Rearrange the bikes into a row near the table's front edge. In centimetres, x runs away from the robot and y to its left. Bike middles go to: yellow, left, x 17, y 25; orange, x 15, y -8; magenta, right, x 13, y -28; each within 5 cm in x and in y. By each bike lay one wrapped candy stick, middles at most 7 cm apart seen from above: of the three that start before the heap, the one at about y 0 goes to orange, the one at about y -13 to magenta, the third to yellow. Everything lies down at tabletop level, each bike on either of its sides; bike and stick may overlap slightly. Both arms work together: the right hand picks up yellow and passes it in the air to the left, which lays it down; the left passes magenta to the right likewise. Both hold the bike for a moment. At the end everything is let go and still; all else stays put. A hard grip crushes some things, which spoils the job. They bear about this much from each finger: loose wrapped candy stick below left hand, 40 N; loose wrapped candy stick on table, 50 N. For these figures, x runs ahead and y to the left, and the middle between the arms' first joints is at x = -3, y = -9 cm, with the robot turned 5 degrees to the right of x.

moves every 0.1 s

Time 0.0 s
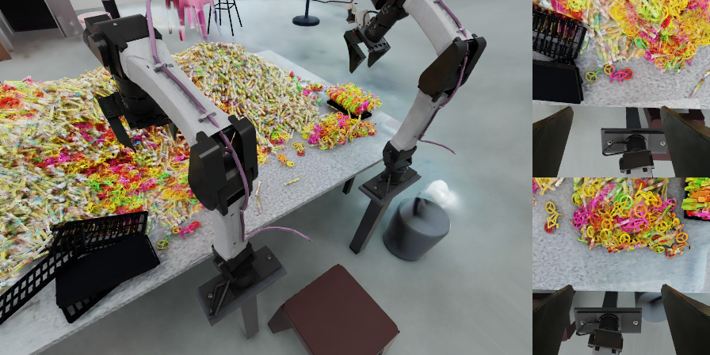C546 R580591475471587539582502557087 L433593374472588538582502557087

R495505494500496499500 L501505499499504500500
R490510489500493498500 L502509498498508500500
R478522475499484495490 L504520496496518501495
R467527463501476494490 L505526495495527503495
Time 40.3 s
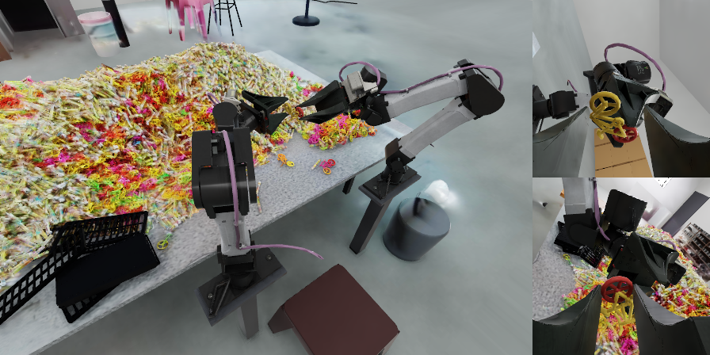C546 R522591403419478445468438572030 L513593415568481571494402479054

R499496501 L505507506498498499500
R500496500 L505507506
R500496500 L505505506
R500496501 L504502504
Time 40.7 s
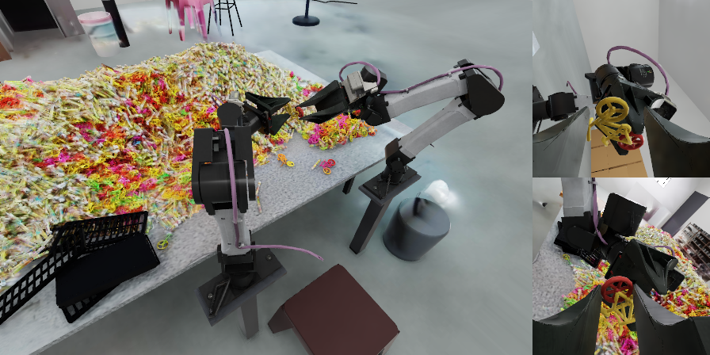C546 R522591403419478446468438572030 L515594416567481572493402481054

R499496500 L501501502
R500496500 L500501502
R500496501 L500501502
R499496501 L500501502
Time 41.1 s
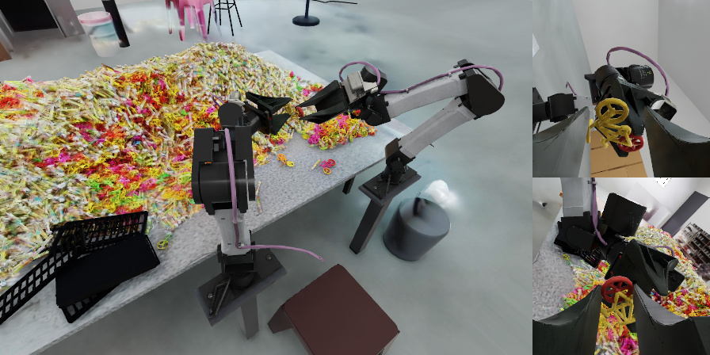C546 R522591403419478446468438572030 L515594416567481572493402481054

R499496500
R499496501
R500496500
R500496500
R500496500
R500496500
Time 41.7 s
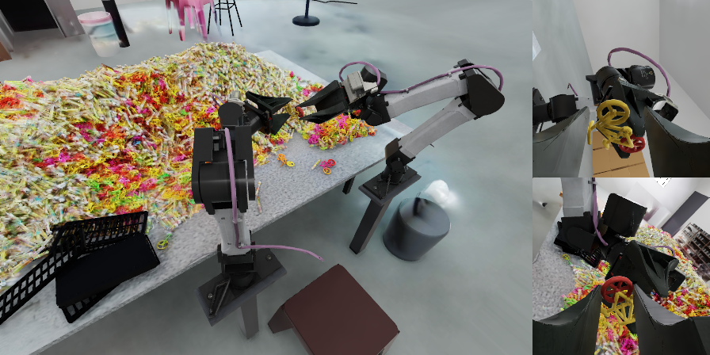C546 R522591403419478446468438572030 L515594417567481572494402480054

R499496501
R499496500
R500497500
hold
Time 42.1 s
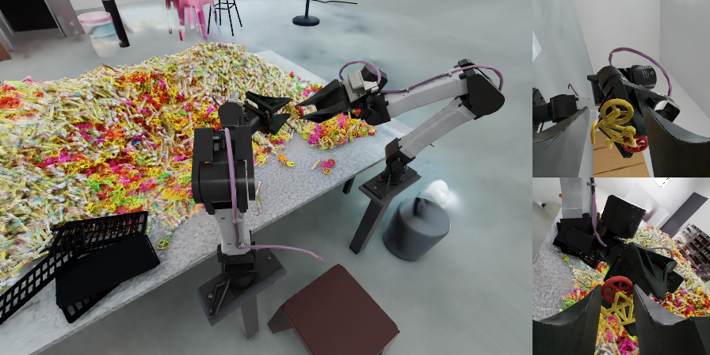C546 R522590403419478446469438572030 L515594417567481572494402480054

hold
L500500500500500500494
L500500500500500500494
L500500500500500500488
L500500500500500500488
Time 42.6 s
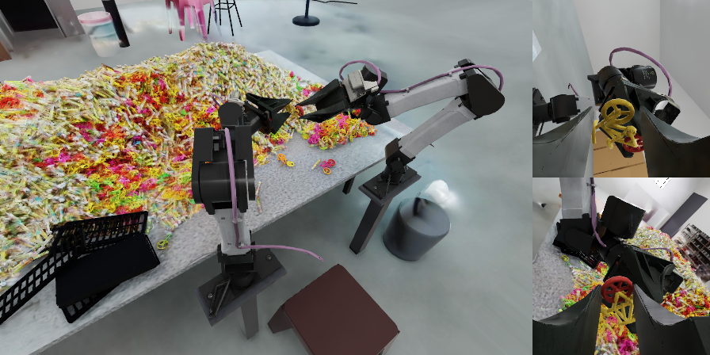C546 R522590403419478446469438572030 L515594417567481572494402480042

L500500500500500500488
L500500500500500500488
L500500500500500500488
L500501499500500500488
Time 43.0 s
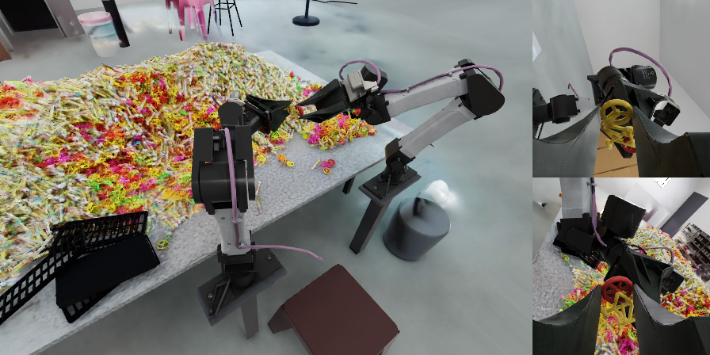C546 R522590403419478446469438572030 L515594417567481572494402480031

L500501499500500500488
L500501499500500500494
L500501499500500500494
L500501499500500500494
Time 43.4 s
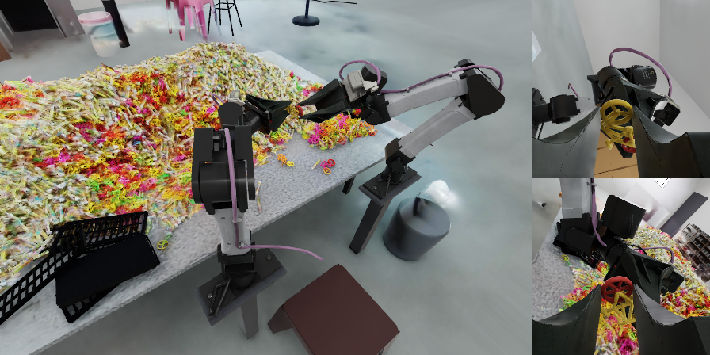C546 R522590403419478446469438572030 L515594417567481572494402480031

L500501499500500500504
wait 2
R500500500500499501520
R500500500500499501520
R499502500500499499513
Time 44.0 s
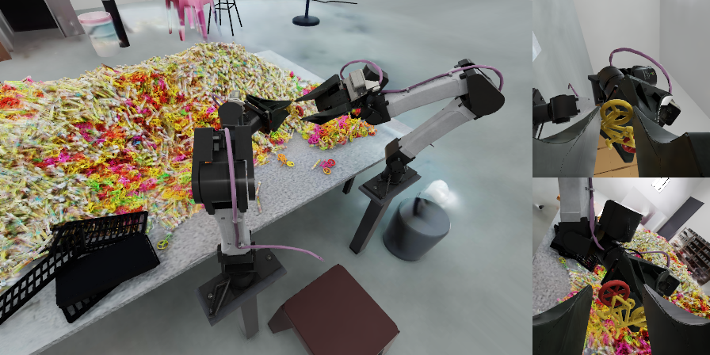C546 R522588403420476445470436571049 L515594417566481572494402480031

R498505501
R498505501
R498507501
R498507501499500497500
R498507501499500497500
R504507505499500497500 L495502496
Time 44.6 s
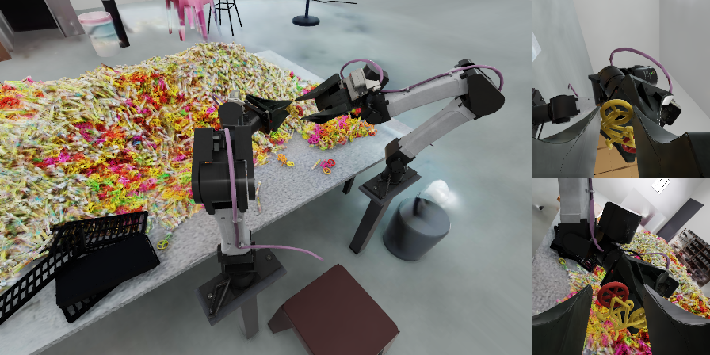C546 R522588403420476445470436571050 L515594417567481572494402479031

R509506509499500497500 L490503493
R518510517496503493500 L480507485496496503500
R524517524492506488500 L470511478493493506500
R515529524487512481500 L465514468491487512500
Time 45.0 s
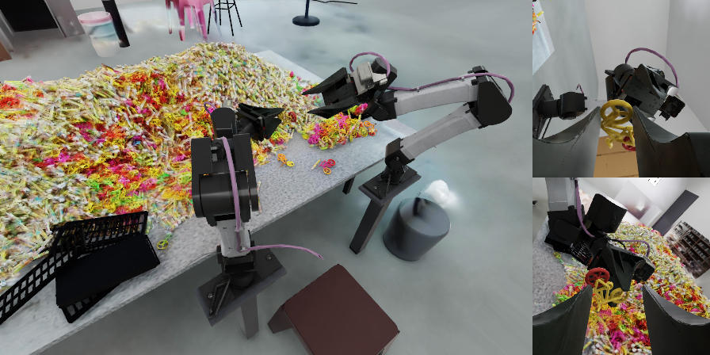C546 R528587408416478450472439574050 L508600413561492579497400492031

R502540519482516476500 L462516464491483518500
R492544521480521474500 L461519463491480523500
R489540525480526475500 L458519466492478526500
R488534527481529476500 L455522469491478528500
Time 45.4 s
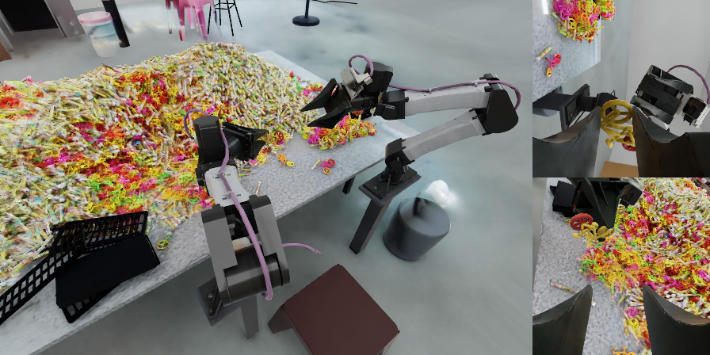C546 R528601413405499469471464589050 L496611400542522588513402518031

R488527529481530478500 L451522471490478530500
R488526530481531478500 L449518472487481531500
R489531530480531476500 L446514472486483532500
R489535529480531475500 L445514471483488532500
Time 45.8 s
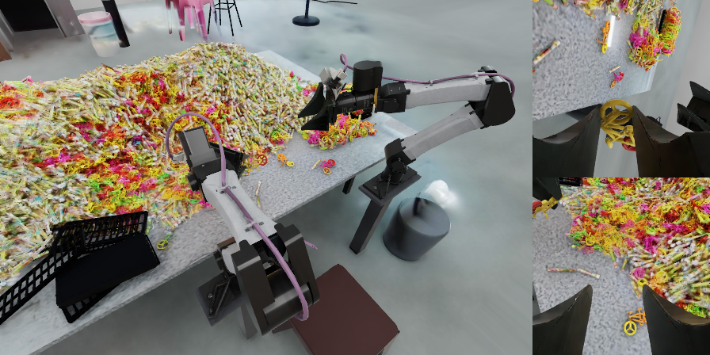C546 R524610419403522494490485598050 L482623388516552584528416547031

R490535528480531475500 L445517469479492531500
R491533526480531476505 L446519469475497528500
R492531524481530477505 L446521469472499526500
R492532522481530477500 L447523468469503523500
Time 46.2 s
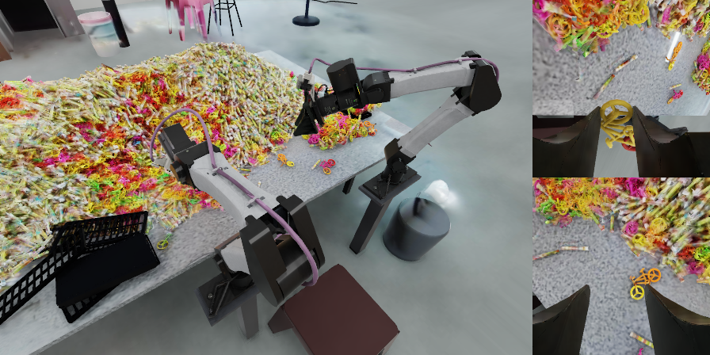C546 R522621427415551514517502598054 L467633377498578563540443572031

R492533521481529477500 L448523467467504521500
R492532520481529478500 L448520467466506520500
R492532520481530478500 L448520465465506518500
R492532520481530478500 L448523463464506517500
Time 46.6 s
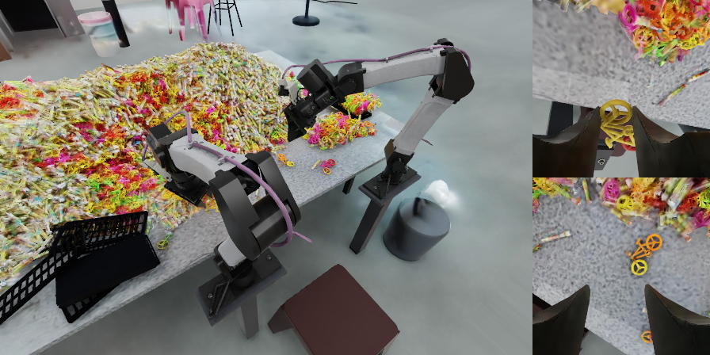C546 R520631431439577521544511589054 L454643367489595529551480584031

R492533522481531478500 L448526461464505517500
R493534521482531478500 L460534466472504514500
R492534520482530478500 L470541473480502512500
R492537519482530477500 L487545476487500506500
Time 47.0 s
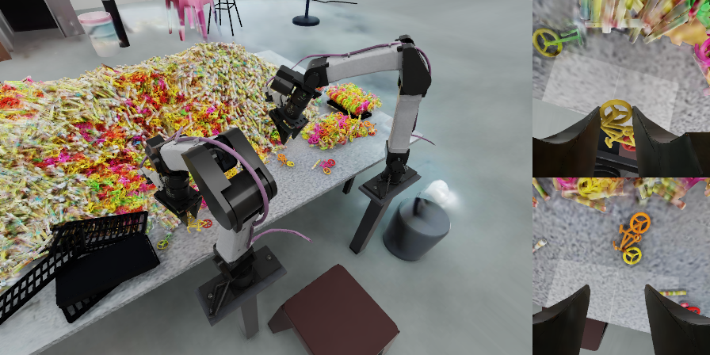C546 R518639436466592519567510573054 L443654361477597507556507582031

R492539519482530477500 L498544478491499501500
R494545513485525482500 L500529485495499500500
R495550509487520486500 L500518489497499500500
R500541502491513491500 L499510493
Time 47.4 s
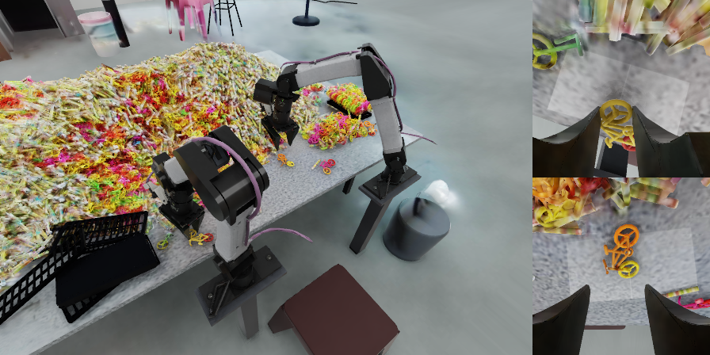C546 R515653442492599510585502552054 L443666356475597501557514581031

R502531500494509494500 L499508494498498499500
R503519499496506497500 L500507494498498499500
R504514499497504498500 L500505495498498499500
R506514499497503497500 L500503495
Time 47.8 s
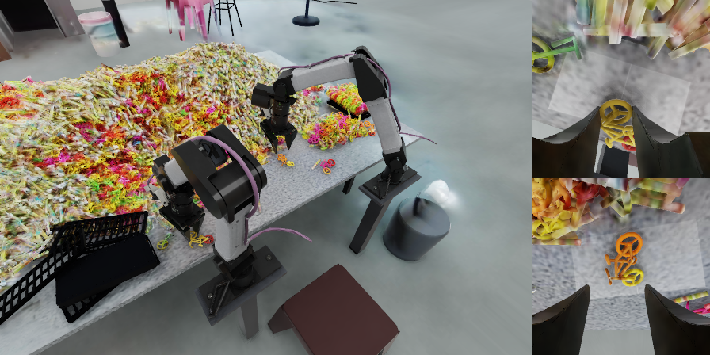C546 R514656442492599508587503549054 L443668356475597501557514581031

R507514499497503496500 L500502495
R508514499497503496500 L499502496499497500525
R508514499497503496500 L499502496499497500525
R508514499497503496500 L500502496499498500517
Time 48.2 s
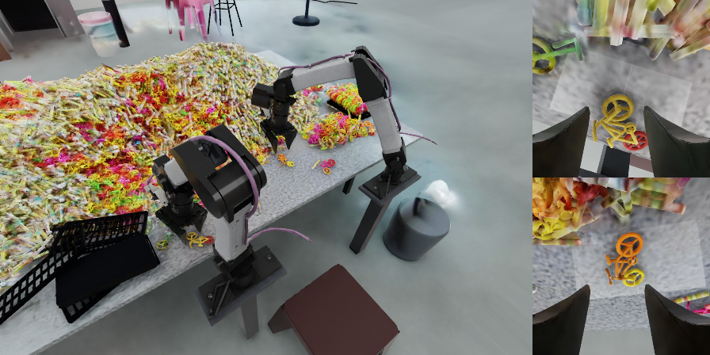C546 R514656442492599508587503549054 L442668356475597500557515581054

R508514499497503496500 L501502496
R508514499497503496500 L501502496499497499500
R508514499497502496500 L501502496499497499500
R506512499498501496500 L501502496499497499500
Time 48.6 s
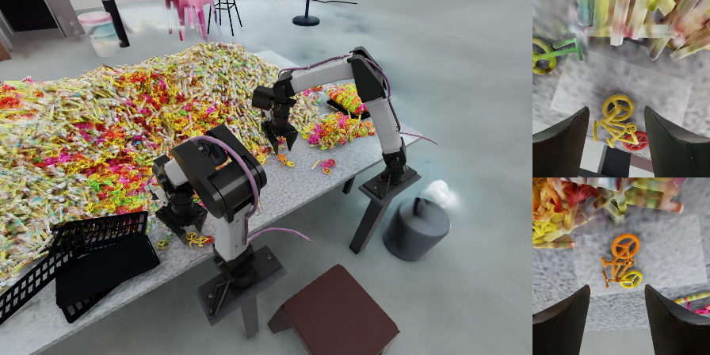C546 R515658442495600507588502547054 L442668356475597500557515581055

R503506499 L501502496499497499500
R502503499 L501493497499497499500
R502502499 L500484498499497499500
R502502499 L498460503
